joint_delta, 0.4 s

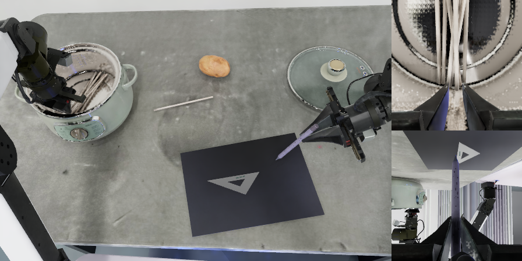R joints -2 118 88 -88 -60 56, 319 -162 138, -22 88 -42, -97 -24 1, 9. L joints 14 118 103 -72 0 30, 395 403 93, 0 0 -100, -27 -96 0, 14. Camera -3 6 720, 49 9 -87, 7 -100 -7

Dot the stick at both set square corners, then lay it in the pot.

R500500500500500500491 L504482503500515504501
